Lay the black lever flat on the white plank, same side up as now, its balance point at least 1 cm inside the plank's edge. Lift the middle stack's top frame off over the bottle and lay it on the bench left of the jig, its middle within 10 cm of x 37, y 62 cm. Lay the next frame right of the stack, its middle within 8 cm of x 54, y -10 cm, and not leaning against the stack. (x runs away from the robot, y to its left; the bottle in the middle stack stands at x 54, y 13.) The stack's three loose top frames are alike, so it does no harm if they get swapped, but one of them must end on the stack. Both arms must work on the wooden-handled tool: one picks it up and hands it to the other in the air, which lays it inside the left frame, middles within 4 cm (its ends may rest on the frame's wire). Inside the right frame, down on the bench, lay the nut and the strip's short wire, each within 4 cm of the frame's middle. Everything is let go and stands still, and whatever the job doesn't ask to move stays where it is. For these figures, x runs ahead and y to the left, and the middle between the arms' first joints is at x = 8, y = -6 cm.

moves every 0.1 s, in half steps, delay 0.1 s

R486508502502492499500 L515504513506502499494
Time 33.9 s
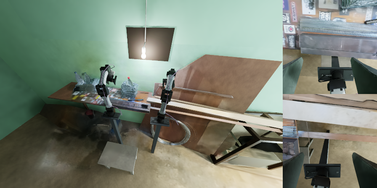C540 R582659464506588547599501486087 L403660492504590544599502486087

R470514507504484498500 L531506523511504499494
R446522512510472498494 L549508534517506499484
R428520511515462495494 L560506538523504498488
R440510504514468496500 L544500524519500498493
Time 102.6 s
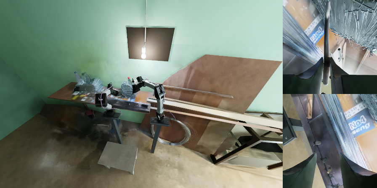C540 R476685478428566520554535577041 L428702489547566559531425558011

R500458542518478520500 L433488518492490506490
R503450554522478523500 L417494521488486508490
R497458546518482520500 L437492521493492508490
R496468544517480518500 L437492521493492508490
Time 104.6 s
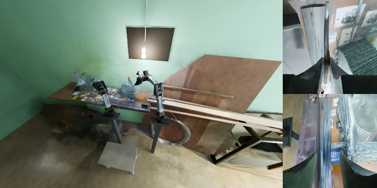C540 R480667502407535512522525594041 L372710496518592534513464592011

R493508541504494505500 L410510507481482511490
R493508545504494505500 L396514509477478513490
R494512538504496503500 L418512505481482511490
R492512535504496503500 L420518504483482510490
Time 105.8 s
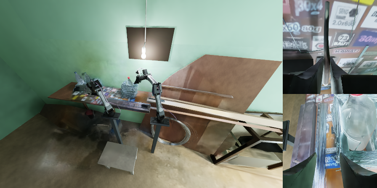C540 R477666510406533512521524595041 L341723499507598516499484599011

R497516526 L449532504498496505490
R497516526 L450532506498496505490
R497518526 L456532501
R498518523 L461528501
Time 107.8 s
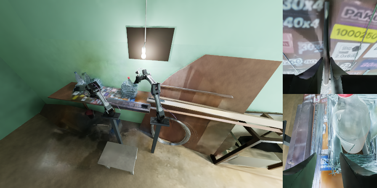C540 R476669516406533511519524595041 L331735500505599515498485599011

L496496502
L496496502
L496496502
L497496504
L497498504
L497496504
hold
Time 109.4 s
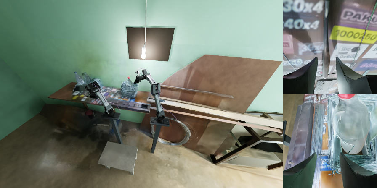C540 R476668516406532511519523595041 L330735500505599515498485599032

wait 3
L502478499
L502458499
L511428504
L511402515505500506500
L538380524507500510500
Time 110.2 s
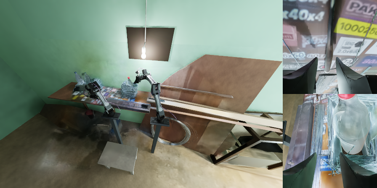C540 R476668516406532511519523595041 L333732498509599511496489599032

L557366533510500511500
L580362540510502511500
L586368542510502511500
L588376536510504511500
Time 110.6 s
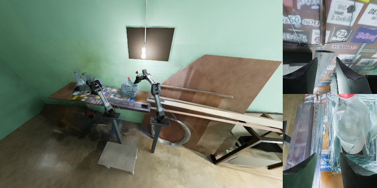C540 R476669516406533510519524595041 L343714500508599511497489599032

L589380534510506513500
L589390534515516517500
L587396535519524522500
L574416527521532526500
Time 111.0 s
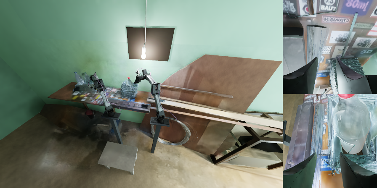C540 R476669516406533510519524595041 L358699506504599514505486599032

L563432521519536526500
L555450514517540527500
L553464510514544526500
L554470508513546527500
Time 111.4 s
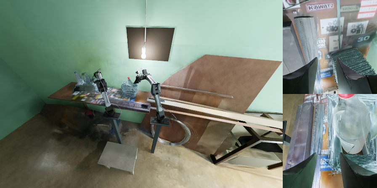C540 R476669516406533510519524595041 L370688511494596526527476593032

L554470506513548527500
L554468506514548529500
L554466506514548529500
L554466506514548529500
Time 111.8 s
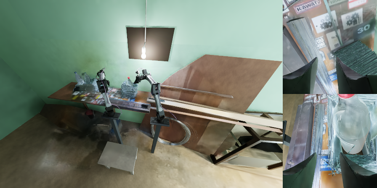C540 R476669516406533510519524595041 L377685514490593534547474585032

L551468505514548529500
L551468505512548530505
L551468505512548530505
L552468507514548531500
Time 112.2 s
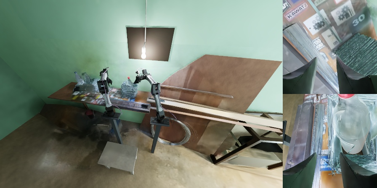C540 R476669516406533510519524595041 L386680517487589544568475569035

L551470505514548531500
L551468505514548531500
L551468505513548532500
L551468505513548532500
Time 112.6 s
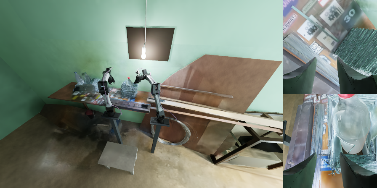C540 R476669516406533510519524595041 L394676520487583554584480550037

L551470505514548531500
L549468506514548531500
L551468505514548531500
L551468505515548533500
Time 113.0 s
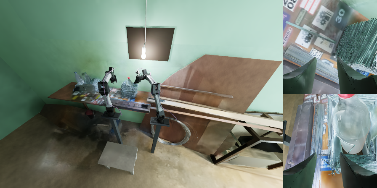C540 R476669516406533510519524595041 L403672523490577563595489528037

L551468505515548533500
L551466505515548533500
L551466505517548532500
L554466506517548532505
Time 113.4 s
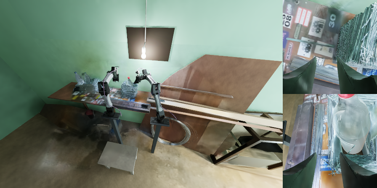C540 R476669516406533510519524595041 L412668526496571571600501505037

L555464505516548530505
L565480512514540525500
L576490520512532521500
L578500521508524516500
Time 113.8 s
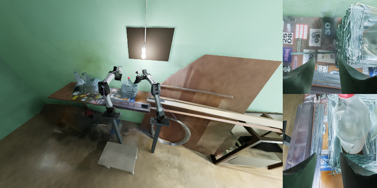C540 R476669516406533511519524595041 L423664529504564577598514483041

L552508518504516514500
L541510521504508509500
L535504519505506506500
L538512515503504505500
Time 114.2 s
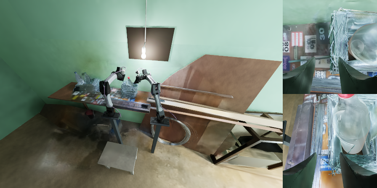C540 R476669516406533511519524595041 L430667531506564577596518478041

L535514514
L527506511
L519508509
L514510507
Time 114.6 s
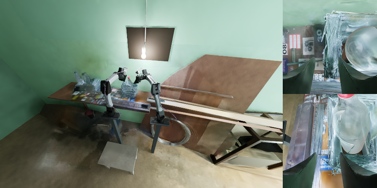C540 R476669516406533511519524595041 L433669533505564577595520477041

L512516503
L513526499
L512530497
L512522497
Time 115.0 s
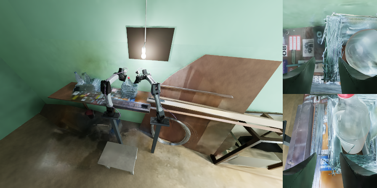C540 R476669516406533511519524595041 L434671534505563578595520478041

L511516495
L513508494
L513504494
L511504495
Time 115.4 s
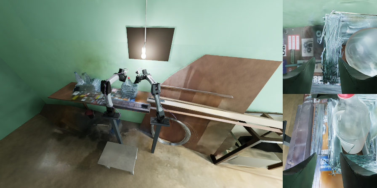C540 R476669516406533511519524595041 L434673534505563577595520478041

L512504497
L509502496
L505500497
hold
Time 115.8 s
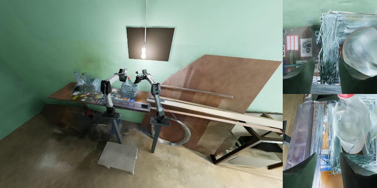C540 R476669516406533511519524595041 L435673534505564577595520477041

hold
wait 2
L500502500
L500508500
L501512497
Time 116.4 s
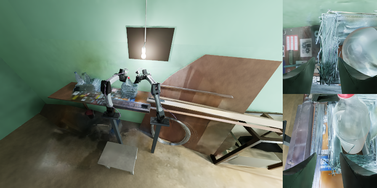C540 R476669516406533511519524595041 L435674534506563577595520477041

L501512497
L501510497
L501508497
L500504496
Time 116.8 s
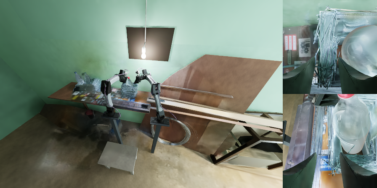C540 R476669516406533511519524595041 L435677534505564577595520477041

L500502496
L503500496
L503498496
L503498496
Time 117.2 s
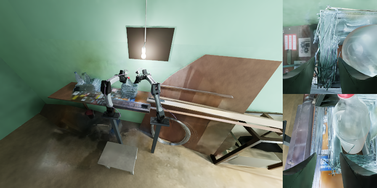C540 R476669516406533511519524595041 L435678534505563577595520477041

L503496496
L503496496
L504496498
L502496499
L502496499
L502496499
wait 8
L498500501500500500488
L498500501500500500488
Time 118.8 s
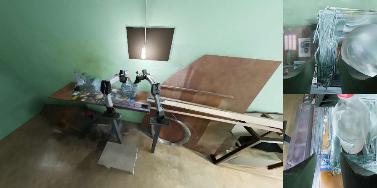C540 R476669516406533511519524595041 L435677533505563577595520477039

L500500500500500500492
hold
hold
hold
L498500501500500500487
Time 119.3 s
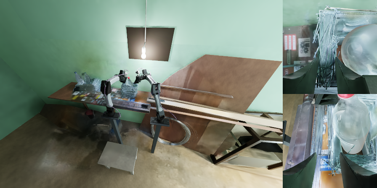C540 R476669516406533511519524595041 L435677533505563577595520477029

L498500501500500500487
L498498501502500499493
hold
hold
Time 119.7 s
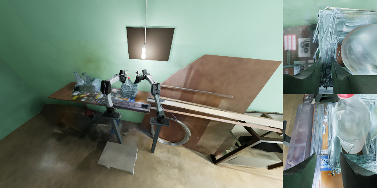C540 R476669516406533511519524595041 L436677533505563577595520477017

hold
L500502500500500500490
L499504498498500501490
L499504498
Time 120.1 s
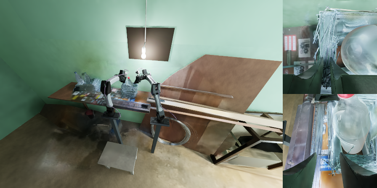C540 R476669516406533511519524595041 L436677533506563578595520477008

hold
hold
hold
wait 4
L500502500500500500511
